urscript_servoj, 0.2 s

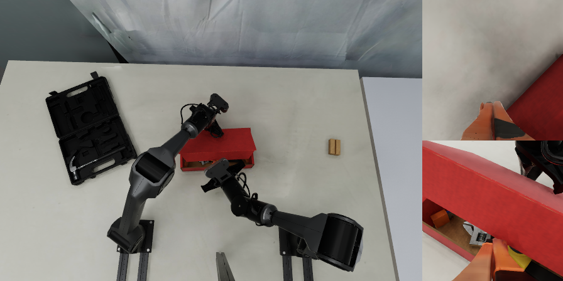R joints 66 94 -39 79 -29 -58, 243 11 118, 67 39 -63, 55 -83 8, 0. L joints -31 130 -100 3 54 9, 418 39 54, 13 -8 -99, -68 -73 -3, 0. Camera 60 22 971, 31 0 -95, 2 -100 0
servoj([1.1531, 1.6434, -0.6739, 1.3863, -0.5028, -1.0113]) # right
rq_move(255) # right
servoj([-0.5335, 2.2675, -1.7489, 0.0536, 0.9363, 0.1491]) # left
rq_move(255) # left

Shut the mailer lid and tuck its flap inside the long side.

servoj([1.1396, 1.6110, -0.7071, 1.4426, -0.4784, -1.1009]) # right
servoj([-0.5401, 2.2825, -1.7438, 0.0559, 0.9412, 0.1601]) # left
